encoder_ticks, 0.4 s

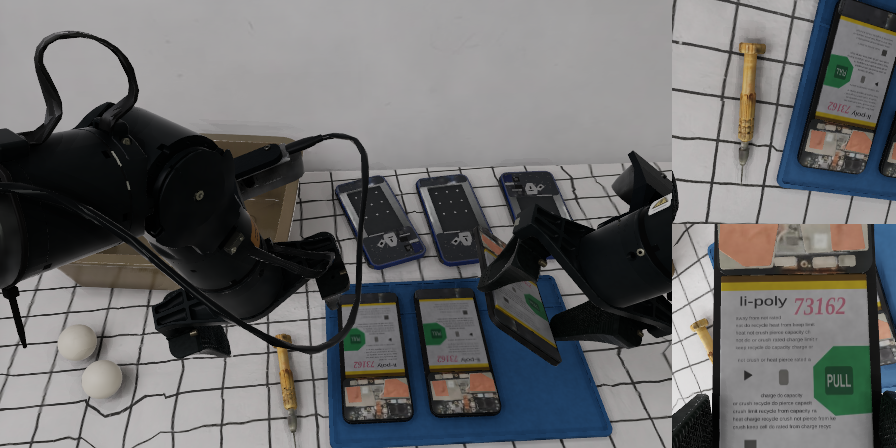R joints 15 83 -53 32 45 17, 293 -135 165, 26 47 -84, -29 -80 -53, 69. L joints -36 92 -67 -2 50 -52, 293 79 150, 24 -17 -96, 26 -94 23, 93. Camera 17 20 554, 69 1 -72, -1 -100 -2
2218,2987,1448,2410,2560,2237,69,1637,3099,1289,2025,2612,1454,93

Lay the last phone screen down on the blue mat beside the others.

2340,3082,1573,1817,2297,2546,28,1545,3174,1300,2289,2609,1291,94
